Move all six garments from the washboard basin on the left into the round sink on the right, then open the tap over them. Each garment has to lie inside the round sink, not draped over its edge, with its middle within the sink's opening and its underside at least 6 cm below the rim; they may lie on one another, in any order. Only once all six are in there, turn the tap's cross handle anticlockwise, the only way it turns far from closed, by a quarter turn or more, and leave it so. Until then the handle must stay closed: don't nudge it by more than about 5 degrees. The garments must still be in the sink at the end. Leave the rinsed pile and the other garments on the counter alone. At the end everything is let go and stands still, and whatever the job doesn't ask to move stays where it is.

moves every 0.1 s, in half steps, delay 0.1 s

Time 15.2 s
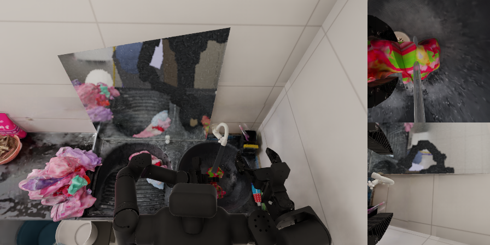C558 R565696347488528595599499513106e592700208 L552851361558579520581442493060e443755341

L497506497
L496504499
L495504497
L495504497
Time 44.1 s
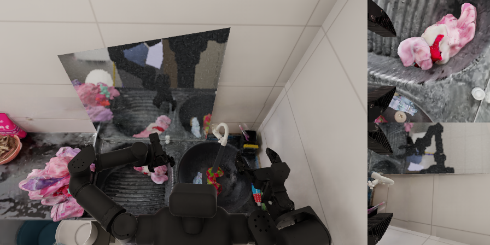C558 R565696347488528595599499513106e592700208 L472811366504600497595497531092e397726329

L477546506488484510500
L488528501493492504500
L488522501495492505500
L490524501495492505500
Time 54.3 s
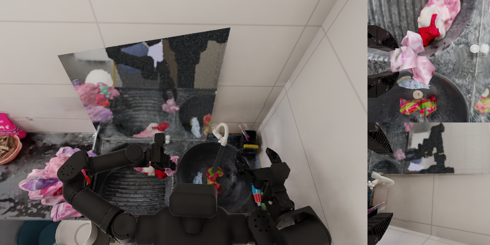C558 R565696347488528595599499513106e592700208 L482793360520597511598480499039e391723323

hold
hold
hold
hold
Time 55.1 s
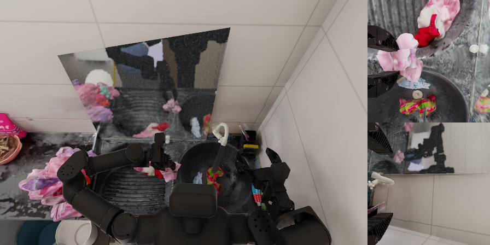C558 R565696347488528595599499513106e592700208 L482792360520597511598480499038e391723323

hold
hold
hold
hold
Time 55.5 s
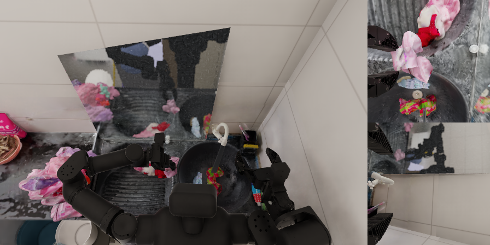C558 R565696347488528595599499513106e592700208 L482792360520597511598480499038e391723323

hold
hold
hold
hold
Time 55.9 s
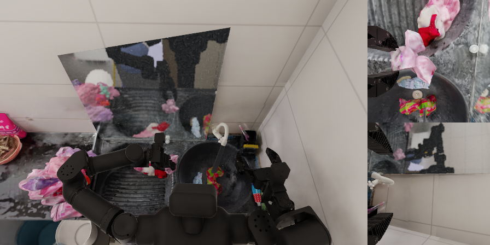C558 R565696347488528595599499513106e592700208 L482792360520597511598480499038e391723323

hold
hold
hold
hold
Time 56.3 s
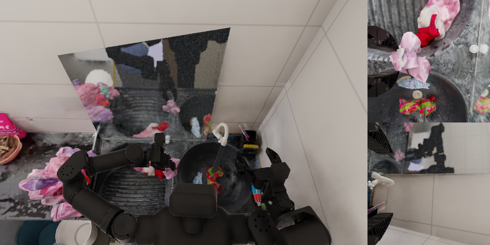C558 R565696347488528595599499513106e592700208 L482792360520597511598480499037e391723323

hold
hold
hold
L500500500500500500472
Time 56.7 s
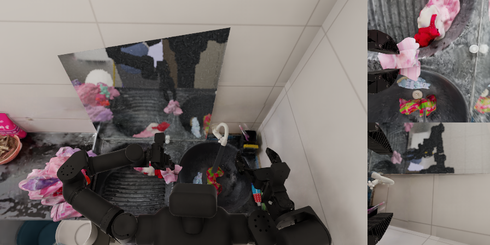C558 R565696347488528595599499513106e592700208 L482792360520597511598480499019e391723323

L500500500500500500492
hold
hold
hold
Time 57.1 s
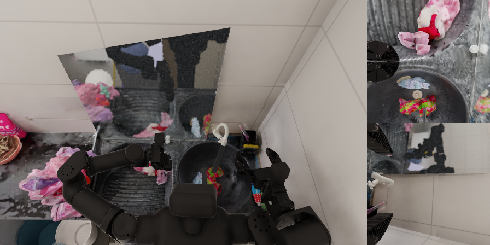C558 R565696347488528595599499513106e592700208 L482792360520597511598480499000e391723323

hold
hold
hold
hold
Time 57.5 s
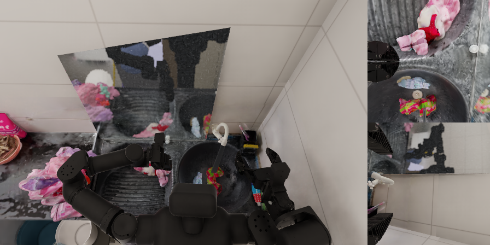C558 R565696347488528595599499513106e592700208 L482792360520597511598480499000e391723322

hold
L483526505497494497540
L467550507492486492540
L457564504488482493540
L457564504490482493540
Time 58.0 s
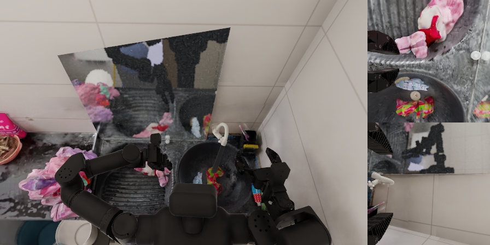C558 R565696347488528595599499513106e592700208 L478798362523597509597477506032e389724319

L458564506490484493540
L459558503490484493536
L475538501493490496522
L479532500493492498510
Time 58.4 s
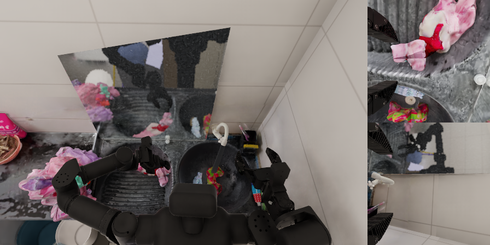C558 R565696347488528595599499513106e592700208 L470810363527596506594472519083e386727313

L482532501495492495500
L479532500495492495500
L484526500495494497500
L485522500496494499500
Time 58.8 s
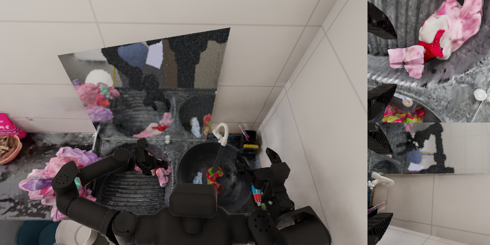C558 R565696347488528595599499513106e592700208 L467814364530595505592470524085e385728312

L489518499
L491516498498496499500
L494514500
L493512498498498499500
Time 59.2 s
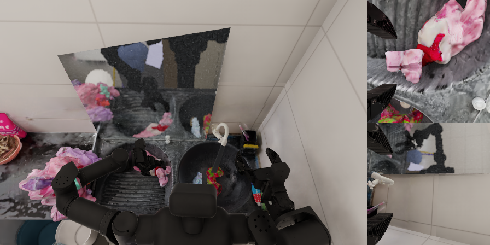C558 R565696347488528595599499513106e592700208 L465817364531595504591469528085e385729311

L493512498498498499500
L493512498498498499500
L495510497
L497506497
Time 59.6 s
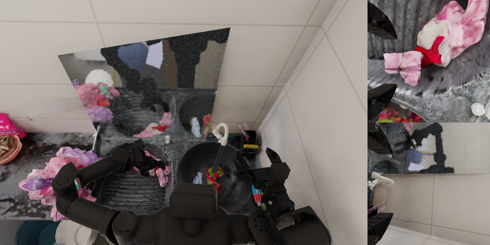C558 R565696347488528595599499513106e592700208 L464818364531595504591469529085e385729311

L499504498
L499504498
L499504498
L501504496
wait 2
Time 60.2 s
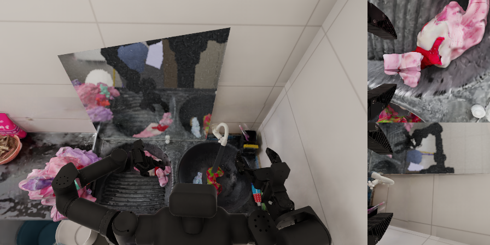C558 R565696347488528595599499513106e592700208 L464819364531595503591469529085e386730312

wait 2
L516518489493508512493
L529532479488516522493
L529522486492514515494
L517520493495510512500
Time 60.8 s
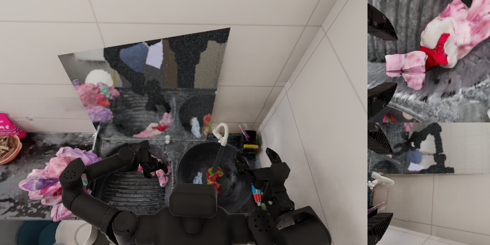C558 R565696347488528595599499513106e592700208 L468823361522598496595480523079e390732319

L512524492494508514500
L518524491494510514500
L510518493496506509500
L503516497
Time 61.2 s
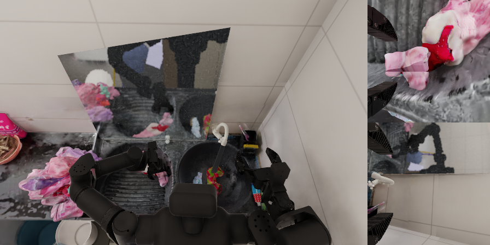C558 R565696347488528595599499513106e592700208 L471827360513599492598488518079e395734324

L498518501
L500516500
L500512500
L498512501
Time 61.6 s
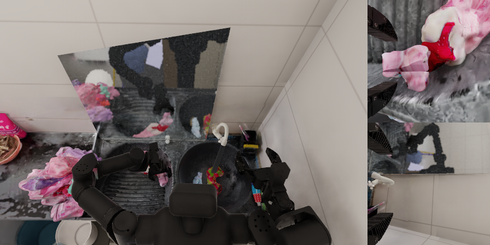C558 R565696347488528595599499513106e592700208 L471830359512599491598489518079e396735325

L498512501
L500512500
L500512500
L498508501
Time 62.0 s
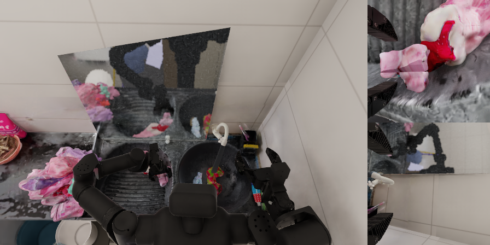C558 R565696347488528595599499513106e592700208 L472832359513599492598489518079e397736326

L496504499
L496502499
L496502499
L496502499
L496502499
L498502499
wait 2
L494512502
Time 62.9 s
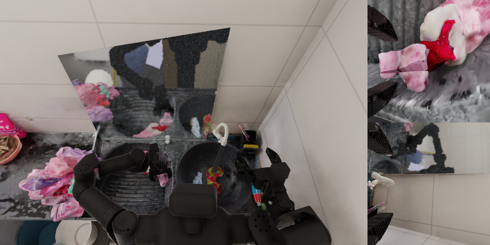C558 R565696347488528595599499513106e592700208 L471833359513599491598489518079e397736326

L493522504
L496518501
L493518498
L489520497
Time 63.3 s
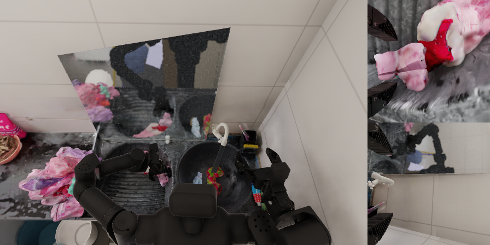C558 R565696347488528595599499513106e592700208 L471835361513599492598488518080e398737326

L487522497497502503500
L488518495
L486518494
L483520492
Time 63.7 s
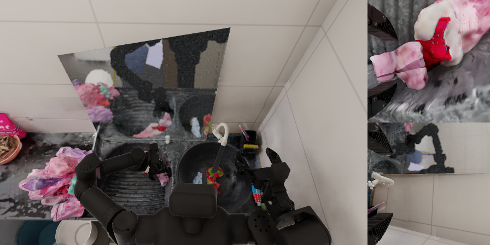C558 R565696347488528595599499513106e592700208 L471836362514599492598488517081e398737327

L481522493
L481524491499500504507
L479526491498500507500
L478522489498498507500
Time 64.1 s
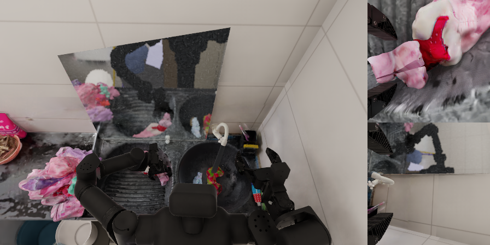C558 R565696347488528595599499513106e592700208 L471837362515599492598487517082e398738327

L478520488497498505500
L480518487497500505500
L479518485496500507500
L479518485496500507500
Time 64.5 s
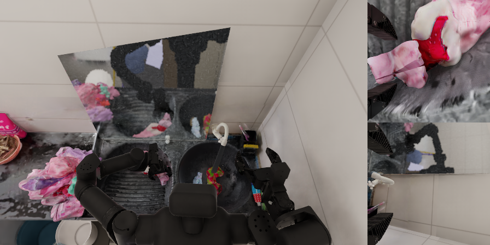C558 R565696347488528595599499513106e592700208 L471838362515599493598486517082e398738327

L479518485496500507500
L479518485495500505500
L479518485495500505500
L479518485496500507500
L479516485496500507500
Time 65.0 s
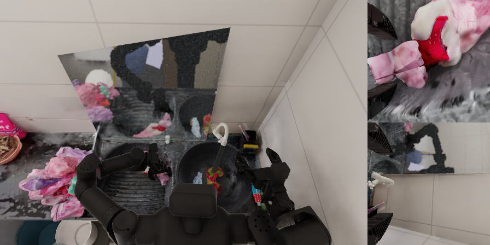C558 R565696347488528595599499513106e592700208 L471838363515599493598487517083e398738327

L479516485498500507500
L479516485498500507500
L479516485495500505500
L479516485495500505500
L479516485495500505500
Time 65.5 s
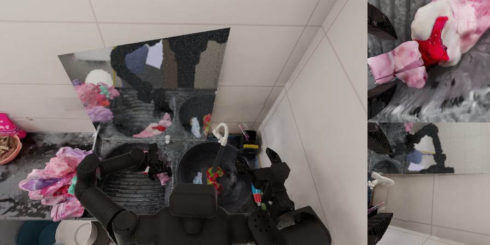C558 R565696347488528595599499513106e592700208 L471838362515599493598487518083e398738327

L480516487496500507500
L480516487496500507500
L478492488498502507490
L474466489497502505490
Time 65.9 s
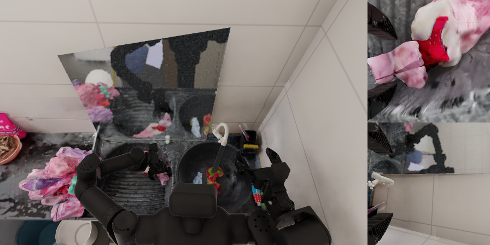C558 R565696347488528595599499513106e592700208 L470837362514599492598487518083e398737326

L474458495500490500490
L482460509506478492492
L485462519509472487500
L485464521508470485500
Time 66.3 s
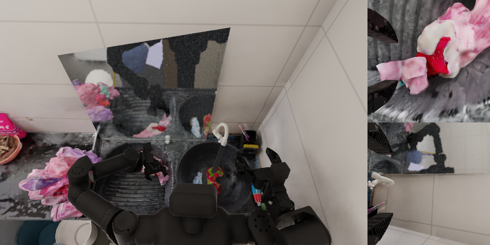C558 R565696347488528595599499513106e592700208 L464830362517598496594485530071e391734319

L485466519509470487500
L482466518509470487500
L493478510506484490500
L501490504
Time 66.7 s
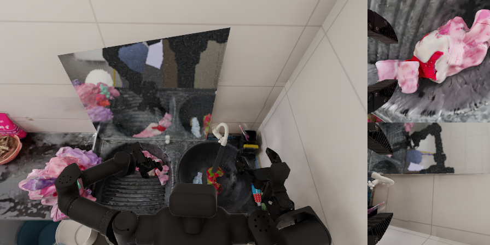C558 R565696347488528595599499513106e592700208 L460825365524597504586476546071e385731311

L509494502
L507494504
L505494505
L505494505
L505496503
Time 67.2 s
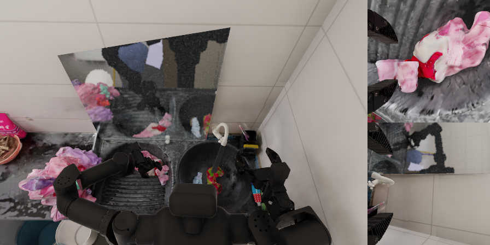C558 R565696347488528595599499513106e592700208 L460825365525597505585476546071e385731311

L504498501
hold
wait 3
L515504486497512503508
L531510469491524507508
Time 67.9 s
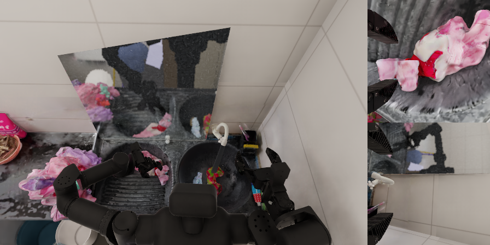C558 R565696347488528595599499513106e592700208 L462825364525597503587476543072e386731312

L521508478495516505506
L516508483495514505500
L518510476493518506500
L522510475495518504500
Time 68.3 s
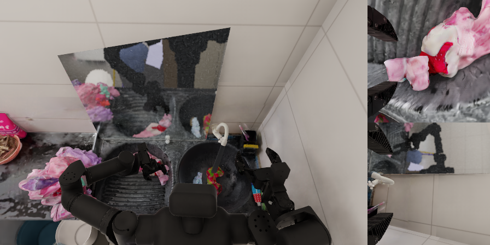C558 R565696347488528595599499513106e592700208 L467826359521598496593481531078e389733316

L509506487497510503500
L506506490497508503500
L507506490497508503500
L509506487497508503500
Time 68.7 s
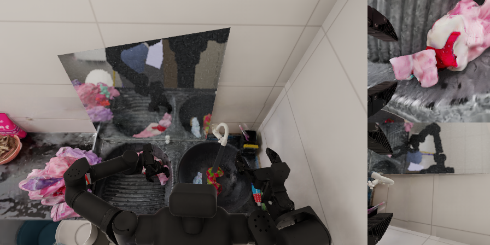C558 R565696347488528595599499513106e592700208 L470827357519598492595483525078e391734320

L506506490499508502500
L504504491499506502500
L504504493497506503500
L506504492497506503500
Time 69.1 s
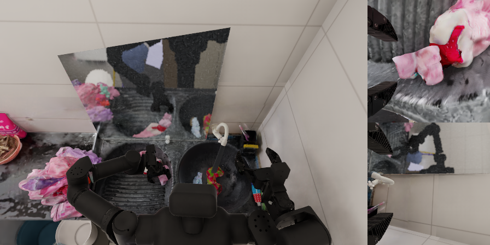C558 R565696347488528595599499513106e592700208 L472828355518598490597485521078e393734321

L504504493499506502500
L500504494
L499504496
L498502499
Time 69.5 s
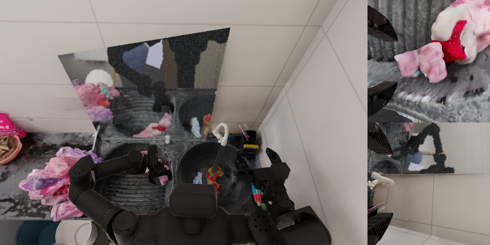C558 R565696347488528595599499513106e592700208 L472828354517598489597486518078e394735323

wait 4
L500512508501506489500
L502522520502514477500
L494528524501514475500
L494526523502512477500
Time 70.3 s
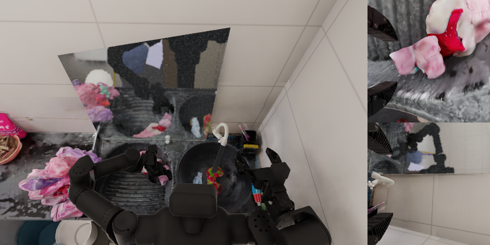C558 R565696347488528595599499513106e592700208 L473832357529595488596472509078e394735323

L496516514500506485500
L496516507
L501518504
L502518501
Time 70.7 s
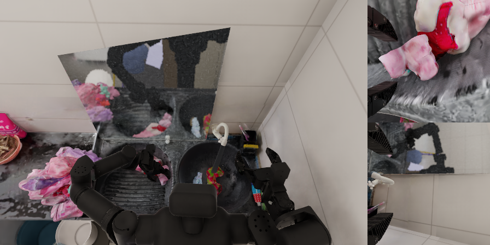C558 R565696347488528595599499513106e592700208 L473835359534593487594466507078e395736323

L500512500
L499510498
L499510498
L501512498
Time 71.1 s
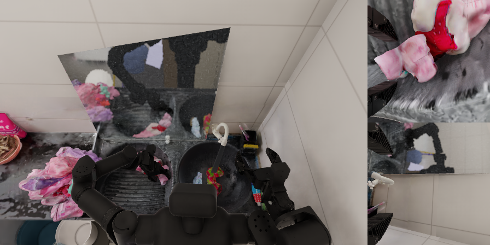C558 R565696347488528595599499513106e592700208 L473837359534593487594466507078e396738324

L502512499
L500514500
L500510500
L499506498
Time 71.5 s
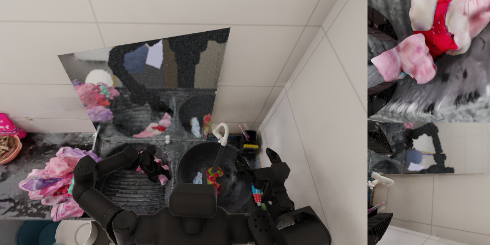C558 R565696347488528595599499513106e592700208 L473839359535593487594466507078e396738324

L498504499
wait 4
L486502502502500506500
L474504505501500510500
L478502504500500508500
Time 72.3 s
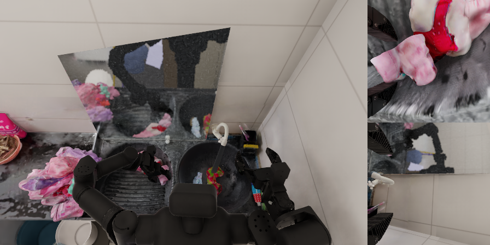C558 R565696347488528595599499513106e592700208 L472839359533594488594468507078e396738324

L478502504500500508500
L476502503500500508500
L476502503500500506500
L482502501
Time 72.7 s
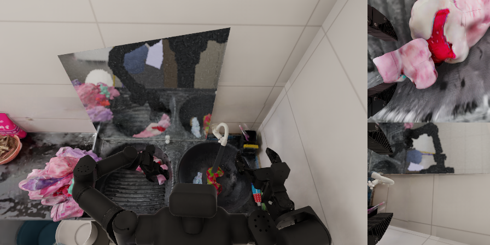C558 R565696347488528595599499513106e592700208 L469840359529595487596472506079e396738324

L484502502501500504500
L482502501
L480502502500500506500
L482502501500500506500
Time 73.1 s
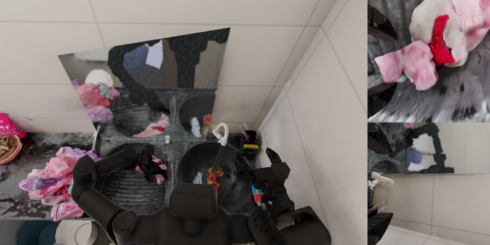C558 R565696347488528595599499513106e592700208 L467839359527595487596473506079e396737324

L482504501
L484504500
L486504502
L488504501
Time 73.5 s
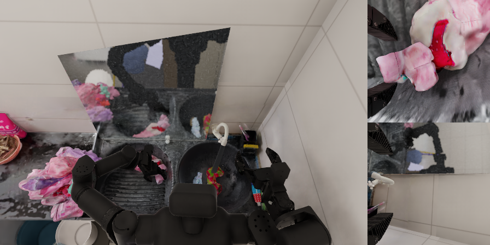C558 R565696347488528595599499513106e592700208 L466840360526596487596474506079e395737324

L488502501
L490502501
L490502501
L492502500
L492502500
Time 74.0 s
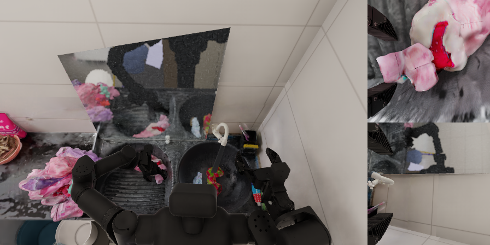C558 R565696347488528595599499513106e592700208 L465840360526596487596474506079e395737324

L494502500
L496502499
L496502501
L496502501
L496502501
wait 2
L504502501497494513500
L513504503495488520500
L515504502497492513500
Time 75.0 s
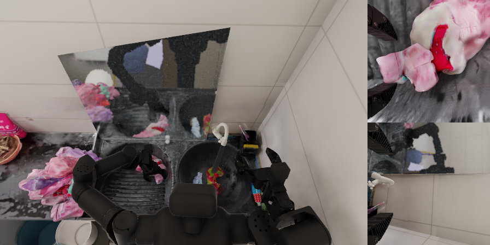C558 R565696347488528595599499513106e592700208 L465840360521597487598481510080e396737325

L511506501497494513500
L511506501495492518500
L513506501496494514500
L511508501497494511500
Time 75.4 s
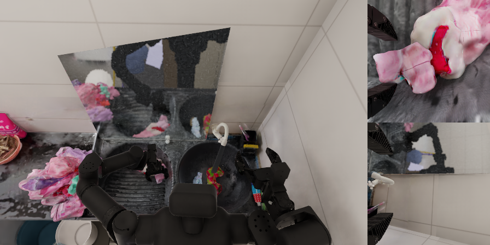C558 R565696347488528595599499513106e592700208 L466842361508599485599495516080e401739329

L509508502495494512500
L510508499495496512500
L509506502496496509500
L508504500
